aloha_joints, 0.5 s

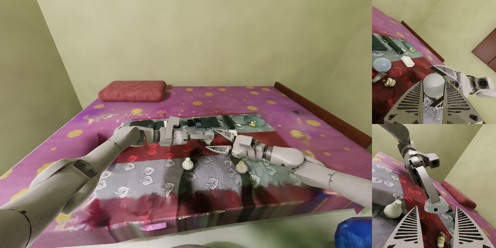R joints -13 -54 -65 -64 30 44 25, 640 -107 137, 55 83 -14, 73 -39 55, 87. L joints 6 21 37 -53 -49 36 -56, 640 -80 145, 23 -95 -21, -71 -31 64, 51. Base. Camera 44 24 615, 84 0 -54, 0 -100 0
[0.104, 0.364, 0.646, -0.919, -0.861, 0.626, -0.971, 0.43, -0.219, -0.935, -1.132, -1.126, 0.532, 0.766, 0.435, 0.72, 0.000, 0.000, 0.000]

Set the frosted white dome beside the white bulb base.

[0.099, 0.373, 0.652, -0.940, -0.850, 0.639, -0.961, 0.39, -0.244, -1.028, -1.127, -1.214, 0.560, 0.747, 0.435, 0.73, 0.000, 0.000, 0.000]
